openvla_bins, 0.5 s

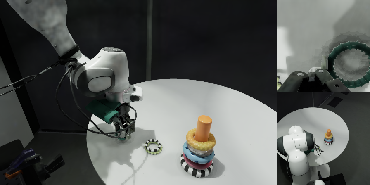R -65 166 691, 3 87 49, -71 -33 63, 60. Camera 500, -3 -88 -48

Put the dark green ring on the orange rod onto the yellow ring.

151 61 77 128 128 128 123
